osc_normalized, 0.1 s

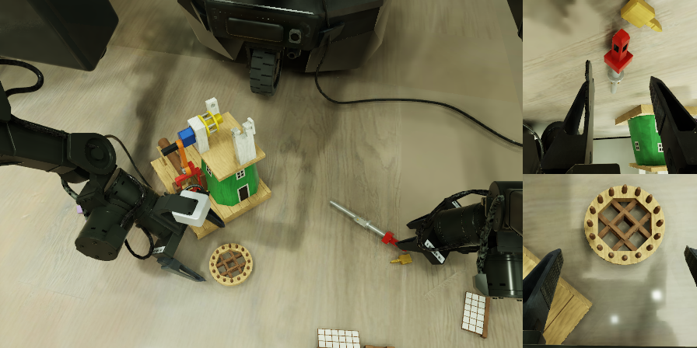R 286 10 48, 3 70 -71, 100 -5 0, 97. L 180 337 58, -20 -45 -87, 91 -41 0, 41. Camera 516 163 642, -56 -14 -82, -25 97 0

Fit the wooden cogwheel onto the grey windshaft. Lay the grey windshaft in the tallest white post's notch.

[0.000, 0.000, 0.000, 0.000, 0.000, 0.000, -0.93, 0.000, 0.000, 0.000, -0.001, 0.002, 0.004, 0.17]
